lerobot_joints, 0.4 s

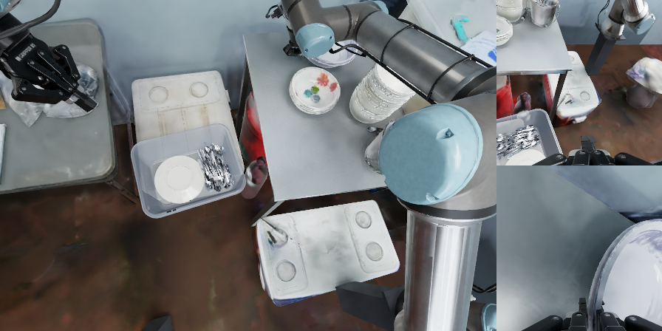R joints 95 -37 58 -117 -117 167, 827 -314 56, 14 -44 -89, 26 -85 46, 10. L joints 79 -65 71 -73 -127 -78, 561 264 284, -41 -53 -74, -90 33 26, 0. Camera 259 88 701, 31 -18 -93, -22 -97 11
{"right_j1.pos": 94.9, "right_j2.pos": -37.1, "right_j3.pos": 58.2, "right_j4.pos": -117.5, "right_j5.pos": -116.6, "right_j6.pos": 166.5, "right_grip.pos": 12, "left_j1.pos": 79.2, "left_j2.pos": -65.5, "left_j3.pos": 71.0, "left_j4.pos": -73.0, "left_j5.pos": -127.0, "left_j6.pos": -78.4, "left_grip.pos": 0}

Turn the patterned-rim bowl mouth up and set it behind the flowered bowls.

{"right_j1.pos": 94.9, "right_j2.pos": -37.0, "right_j3.pos": 58.7, "right_j4.pos": -118.1, "right_j5.pos": -116.5, "right_j6.pos": 166.7, "right_grip.pos": 0, "left_j1.pos": 79.2, "left_j2.pos": -65.5, "left_j3.pos": 71.0, "left_j4.pos": -73.0, "left_j5.pos": -127.0, "left_j6.pos": -78.4, "left_grip.pos": 0}
